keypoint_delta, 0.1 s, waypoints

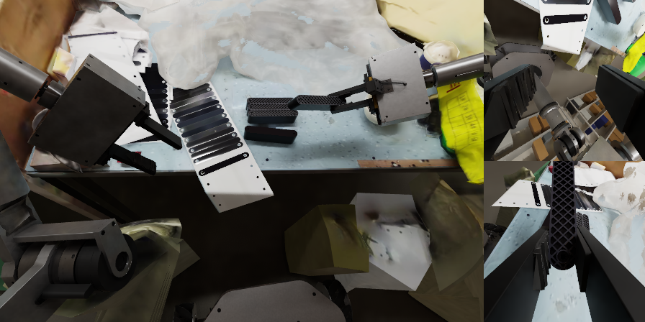R 245 427 365, -84 54 4, -15 -31 94, 21. L -115 389 201, 68 72 -10, 69 -58 43, 61. Camera 555, 6 90 44, 100 -7 0

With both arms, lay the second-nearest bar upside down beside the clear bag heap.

R519509487480466511482458495 L546517523519452505552462497
